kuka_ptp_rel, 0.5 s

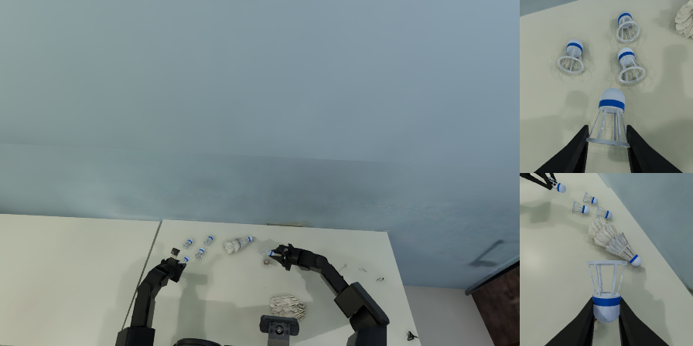R joints -40 23 51 -76 -31 38 17, 487 15 103, 30 86 -41, 95 -25 16, 21. L joints -1 -43 9 85 42 -31 -46, 423 430 60, 68 -24 -70, -35 -94 -1, 34. Camera -78 41 1257, 68 5 -73, 8 -100 1

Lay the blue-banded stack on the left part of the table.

R: GRIP(10.1)
L: PTP_REL {A1 -0.02, A2 1.48, A3 -1.42, A4 -3.66, A5 -3.44, A6 -1.02, A7 4.21}
L: GRIP(55.7)
